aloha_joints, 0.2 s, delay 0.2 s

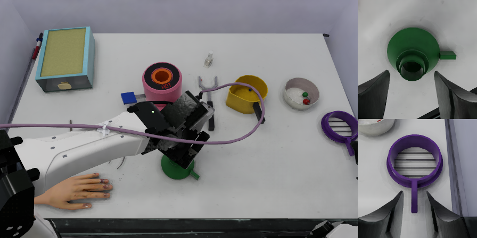R joints -57 82 24 21 -52 -30, 266 -495 74, 94 0 -35, 0 -100 0, 26. L joints -53 101 73 -39 -5 -12, 239 13 82, 33 -27 -91, -63 -77 0, 59. Camera -35 16 727, 51 -1 -86, -1 -100 1
[-0.927, 1.756, 1.275, -0.676, -0.092, -0.207, 0.64, -0.999, 1.435, 0.423, 0.372, -0.899, -0.524, 0.28]

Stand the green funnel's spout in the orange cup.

[-0.927, 1.760, 1.234, -0.634, -0.092, -0.208, 0.65, -0.999, 1.435, 0.423, 0.372, -0.899, -0.524, 0.29]
